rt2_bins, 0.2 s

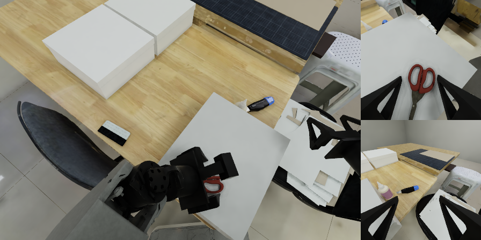R 444 -253 175, 93 0 -36, 1 -100 0, 89. L 334 60 122, 11 -69 -72, -98 -17 1, 79. Camera 277 169 578, 42 -10 -90, -8 -99 8

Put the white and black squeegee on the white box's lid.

0 128 128 128 128 128 128 2 143 152 139 132 129 122 28
